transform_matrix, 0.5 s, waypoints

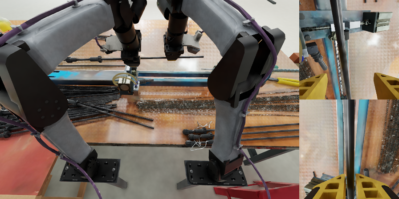R 395 -73 221, 26 -1 -96, -96 -5 -26, 8. L 386 76 236, 52 -4 -85, 86 -2 52, 57. Camera -82 1 551, 60 2 -80, 2 -100 -1
right matrix: 0.045 -0.964 0.264 0.395 -0.999 -0.048 -0.005 -0.073 0.018 -0.263 -0.965 0.221; gripper: 0.008
left matrix: 0.036 0.855 0.517 0.386 0.999 -0.015 -0.044 0.076 -0.030 0.518 -0.855 0.236; gripper: 0.057

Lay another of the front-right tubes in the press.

right matrix: 0.006 -0.956 0.292 0.400 -1.000 -0.005 0.004 -0.063 -0.002 -0.292 -0.956 0.228; gripper: 0.000
left matrix: 0.002 0.864 0.504 0.401 1.000 -0.004 0.002 0.084 0.004 0.504 -0.864 0.214
